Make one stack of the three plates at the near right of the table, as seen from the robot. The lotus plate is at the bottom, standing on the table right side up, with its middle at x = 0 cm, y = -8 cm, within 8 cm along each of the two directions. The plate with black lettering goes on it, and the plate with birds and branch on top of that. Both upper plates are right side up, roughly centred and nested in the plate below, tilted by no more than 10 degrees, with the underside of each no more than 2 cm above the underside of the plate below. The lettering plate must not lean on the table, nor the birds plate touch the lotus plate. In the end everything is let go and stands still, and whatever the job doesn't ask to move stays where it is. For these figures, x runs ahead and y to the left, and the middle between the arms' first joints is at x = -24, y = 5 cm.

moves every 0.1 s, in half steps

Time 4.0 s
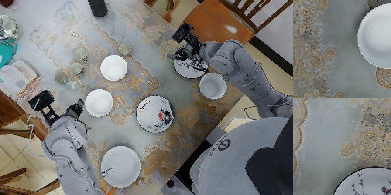C578 R526700351436560548560500580121e624693277 L421693278466583544579500561120e469663180

L515510495501498496494
L532520489502498489494
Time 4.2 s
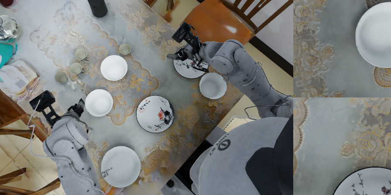C578 R526700351436560548560500580121e624693277 L424694278467583545578498562117e469664179

L561540480501496479483
L578550472501494475486e511506457
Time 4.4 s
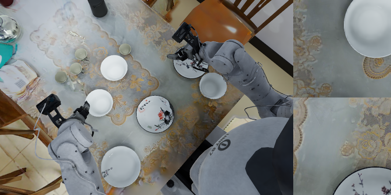C578 R526700351436560548560500580121e624693277 L431698276474585545577490563107e471665176

L593560467500494471476e513506448
L594564463500494471483
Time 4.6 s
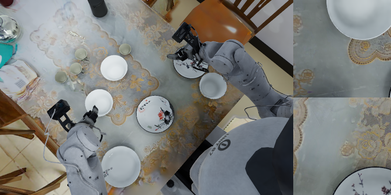C578 R526700351436560548560500580121e624693277 L440704273482588545574482565092e473666171

L601568465501492469476
L601564465501492469483
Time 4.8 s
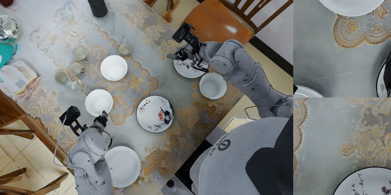C578 R526700351436560548560500580121e624693277 L450711270490589545569474567078e477669167

L603564467503492469476e536516451
L603564467503492469483e538514449
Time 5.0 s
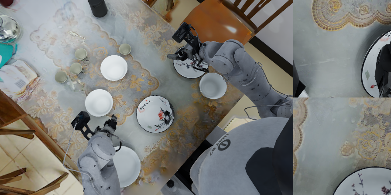C578 R526700351436560548560500580121e624693277 L459715268497588547565466568067e479671163

L600568459499494469476
L604566462501494469484
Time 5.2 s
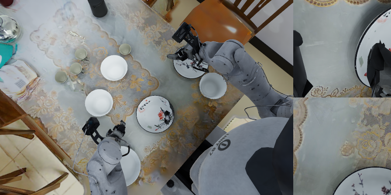C578 R526700351436560548560500580121e624693277 L471724263508588547558458570048e486673157

L603560467502492471478
L606556468502492471485
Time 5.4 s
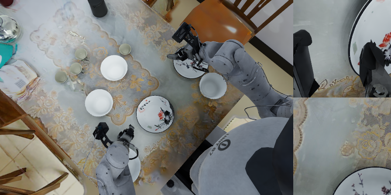C578 R526700351436560548560500580121e624693277 L482729260515586548551452571035e492676154

L591542476502494473488
L577532479501494475495
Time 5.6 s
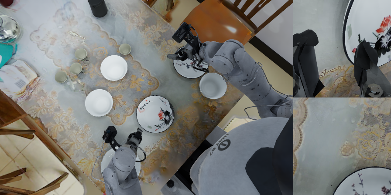C578 R526700351436560548560500580121e624693277 L491733258523584549545447572028e497677151

L548520487500496484500
L535512492501498487500
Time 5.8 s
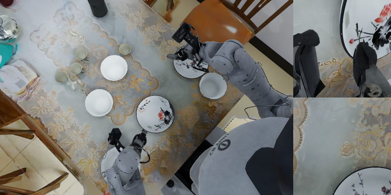C578 R526700351436560548560500580121e624693277 L495735257527583549541444572027e500678150

L514504497501498494500
L503504497
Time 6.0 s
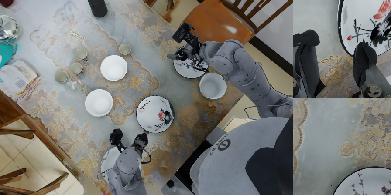C578 R526700351436560548560500580121e624693277 L497735256528582549540443572027e501678150

hold
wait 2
L500512510
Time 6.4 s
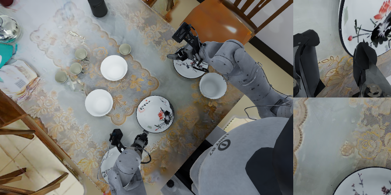C578 R526700351436560548560500580121e624693277 L496736257528582549540443572027e501678150

L502522520
L506530525
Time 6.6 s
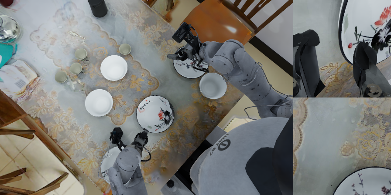C578 R526700351436560548560500580121e624693277 L497738259528582549539443572027e501680152

L510534526
L511530520
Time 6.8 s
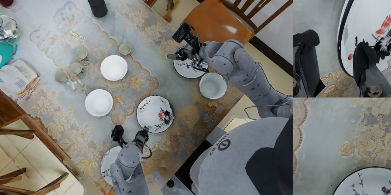C578 R526700351436560548560500580121e624693277 L498742261528582549539443572027e502681155

L509522514
L504510507500500502473
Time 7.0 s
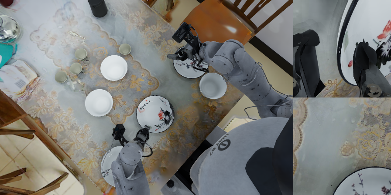C578 R526700351436560548560500580121e624693277 L498744262528582549539443572021e503682156

L501502504500500502473
L500500502500500500486
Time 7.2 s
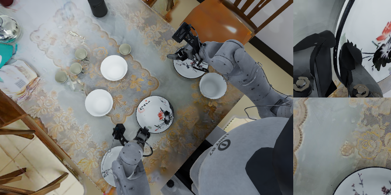C578 R526700351436560548560500580121e624693277 L498744263527582550540443572003e503682156

L502500500
hold
L500500500
L500486500
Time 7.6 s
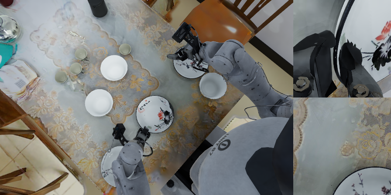C578 R526700351436560548560500580121e624693277 L498743263528582549539443572003e503682156

L502470498
L500450500
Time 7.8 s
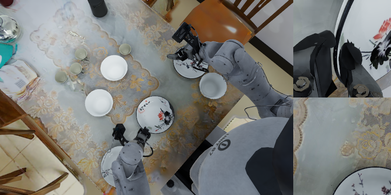C578 R526700351436560548560500580121e624693277 L499740262528583549539444573003e502681155

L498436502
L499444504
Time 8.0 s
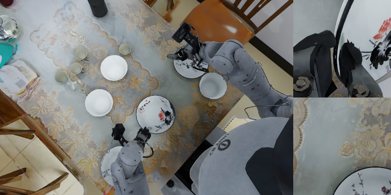C578 R526700351436560548560500580121e624693277 L499735262528583549539444573003e501681155

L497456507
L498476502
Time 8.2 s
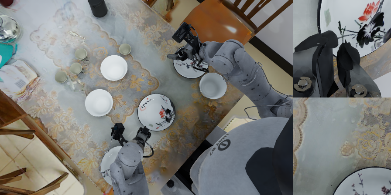C578 R526700351436560548560500580121e624693277 L499731263528582549539443572000e500680155

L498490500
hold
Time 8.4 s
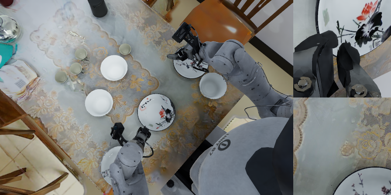C578 R526700351436560548560500580121e624693277 L498730263528582550539443572000e499680155

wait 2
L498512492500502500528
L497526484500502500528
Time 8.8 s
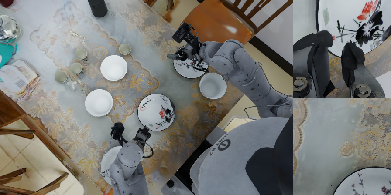C578 R526700351436560548560500580121e624693277 L498731262528582550540443572016e500680154

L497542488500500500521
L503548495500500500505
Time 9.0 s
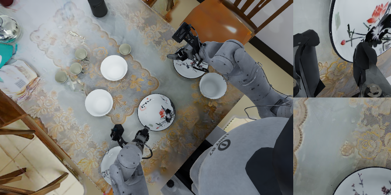C578 R526700351436560548560500580121e624693277 L498735261528582550540443571028e501680154

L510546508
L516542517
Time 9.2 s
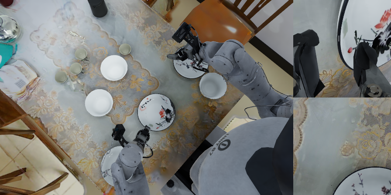C578 R526700351436560548560500580121e624693277 L499740262528582550540443572028e502681155

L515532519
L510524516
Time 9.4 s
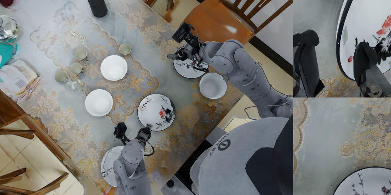C578 R526700351436560548560500580121e624693277 L500743264528582550540443572028e503682157

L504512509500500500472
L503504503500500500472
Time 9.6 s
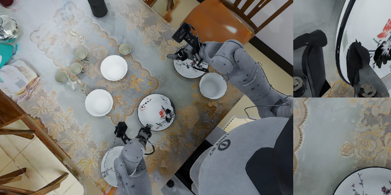C578 R526700351436560548560500580121e624693277 L500744265528582550540443572010e503682157

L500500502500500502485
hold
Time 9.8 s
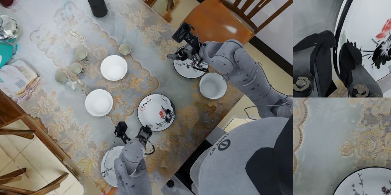C578 R526700351436560548560500580121e624693277 L500744265528582550540443572003e503682157

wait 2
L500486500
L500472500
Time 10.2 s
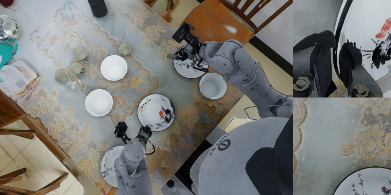C578 R526700351436560548560500580121e624693277 L501742264527583549540444572003e503682157

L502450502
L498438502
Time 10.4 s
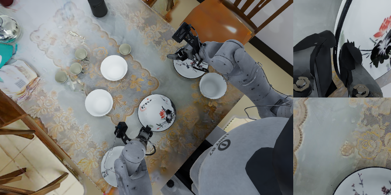C578 R526700351436560548560500580121e624693277 L501738264528583549540444573003e502682156

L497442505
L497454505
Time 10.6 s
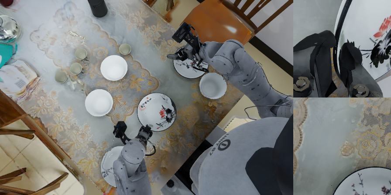C578 R526700351436560548560500580121e624693277 L501733264527583549540444572003e501681156

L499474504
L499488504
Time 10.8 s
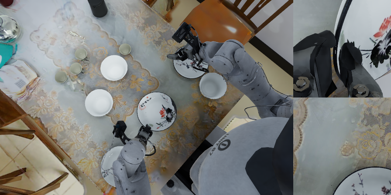C578 R526700351436560548560500580121e624693277 L500731264527583549540444572003e500681156

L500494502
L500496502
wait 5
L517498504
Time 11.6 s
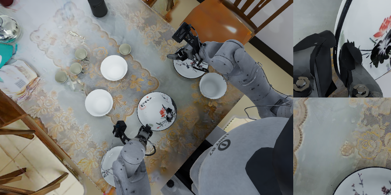C578 R526700351436560548560500580121e624693277 L501731265527582550540443572003e500681156

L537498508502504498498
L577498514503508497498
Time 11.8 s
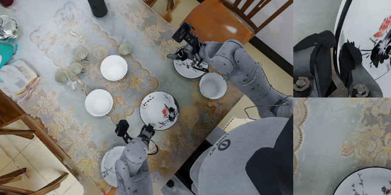C578 R526700351436560548560500580121e624693277 L505730266528582550541443571003e501682157

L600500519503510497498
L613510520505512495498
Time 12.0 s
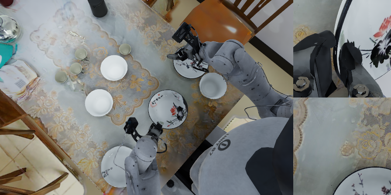C578 R526700351436560548560500580121e624693277 L515731268531581550543441568003e505683158

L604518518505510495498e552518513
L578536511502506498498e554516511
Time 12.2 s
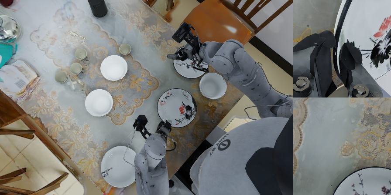C578 R526700351436560548560500580121e624693277 L522732269532580550545440566003e508684159

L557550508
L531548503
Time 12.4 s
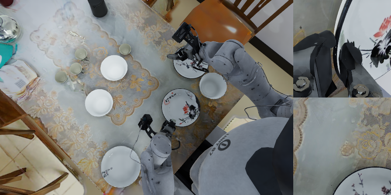C578 R526700351436560548560500580121e624693277 L528738270533580550545440566003e513686160

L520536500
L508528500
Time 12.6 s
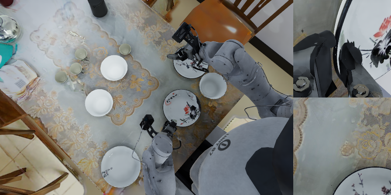C578 R526700351436560548560500580121e624693277 L529741270533580550545440566003e514686160

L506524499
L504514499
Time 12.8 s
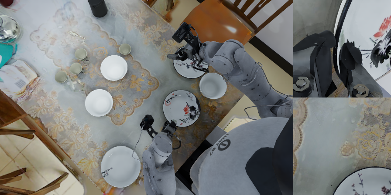C578 R526700351436560548560500580121e624693277 L529743270533580550545440566003e515686160

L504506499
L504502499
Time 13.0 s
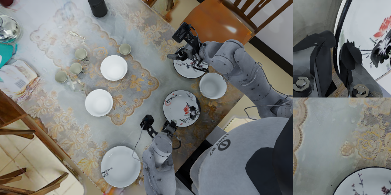C578 R526700351436560548560500580121e624693277 L530743270533580550545440566003e515686160

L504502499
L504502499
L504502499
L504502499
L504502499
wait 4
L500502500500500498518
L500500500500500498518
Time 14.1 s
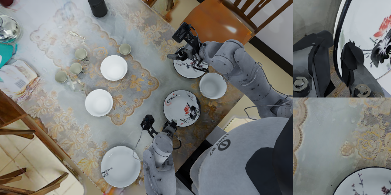C578 R526700351436560548560500580121e624693277 L530744270534580550545439566012e515686160

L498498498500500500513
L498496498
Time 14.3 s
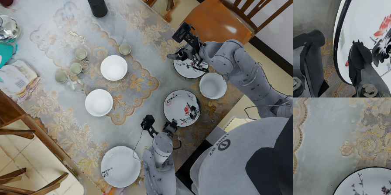C578 R526700351436560548560500580121e624693277 L531743270534579550544439566019e515686160

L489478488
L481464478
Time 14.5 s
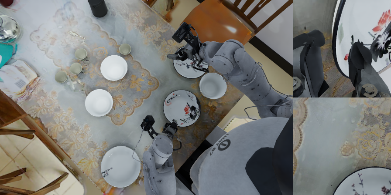C578 R526700351436560548560500580121e624693277 L530741269534580550545439566019e514685158

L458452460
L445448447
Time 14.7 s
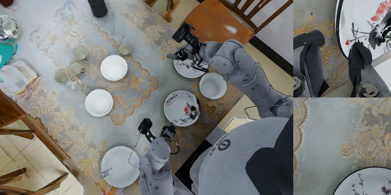C578 R526700351436560548560500580121e624693277 L526736264535579550544439566019e512683154

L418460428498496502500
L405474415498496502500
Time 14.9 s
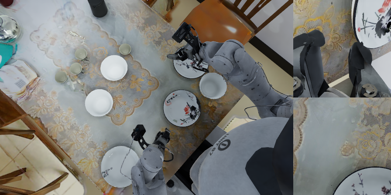C578 R526700351436560548560500580121e624693277 L518732257535579550544439566019e509679147

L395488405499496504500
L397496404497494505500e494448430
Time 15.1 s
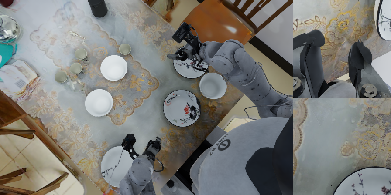C578 R526700351436560548560500580121e624693277 L508731247533580550543440567019e507674139

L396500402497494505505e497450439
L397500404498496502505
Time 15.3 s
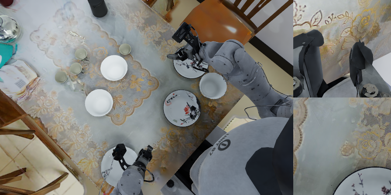C578 R526700351436560548560500580121e624693277 L499731238533580551543440567022e507669133

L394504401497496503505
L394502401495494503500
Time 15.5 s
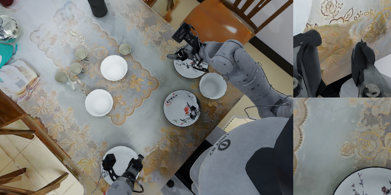C578 R526700351436560548560500580121e624693277 L489731228532580551542440568025e506664129

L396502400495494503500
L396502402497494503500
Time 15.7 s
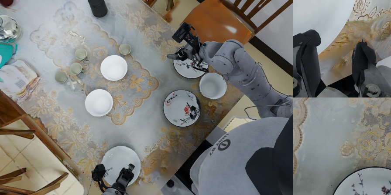C578 R526700351436560548560500580121e624693277 L479731219531581550542441569025e505660126

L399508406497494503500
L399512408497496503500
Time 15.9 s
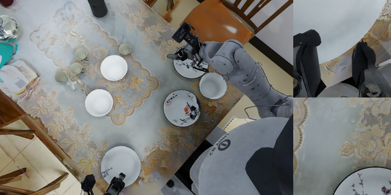C578 R526700351436560548560500580121e624693277 L469732209530581550541442570025e504658125

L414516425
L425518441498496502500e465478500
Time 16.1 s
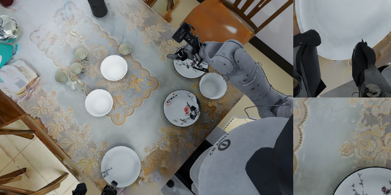C578 R526700351436560548560500580121e624693277 L463734203529582550541442571025e502657125

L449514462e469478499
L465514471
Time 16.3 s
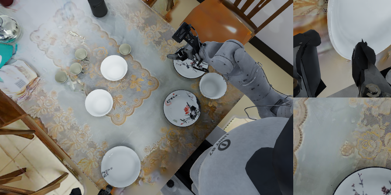C578 R526700351436560548560500580121e624693277 L457736198528582550540442571025e498654125

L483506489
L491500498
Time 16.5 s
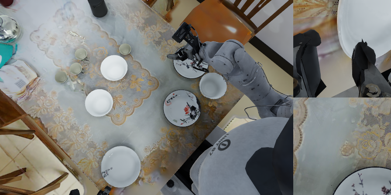C578 R526700351436560548560500580121e624693277 L456737197528582550540443571025e498654125

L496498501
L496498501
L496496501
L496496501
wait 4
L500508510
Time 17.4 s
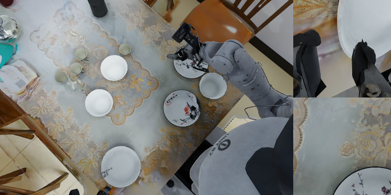C578 R526700351436560548560500580121e624693277 L456737198528582550541443571025e497654125

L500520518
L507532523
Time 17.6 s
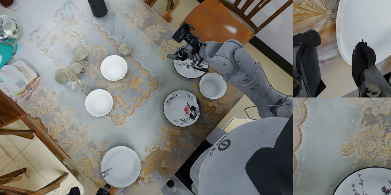C578 R526700351436560548560500580121e624693277 L456739200528582550541443571025e497656127

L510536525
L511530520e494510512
